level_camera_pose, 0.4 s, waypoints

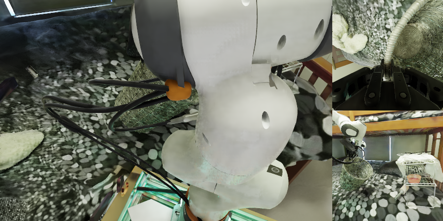R -69 472 661, -57 82 -10, 80 58 15, 14. Camera 857, 0 74 67, 100 0 0
R483618415443582490580558515014

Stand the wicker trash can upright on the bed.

R486620419477597496596523516000
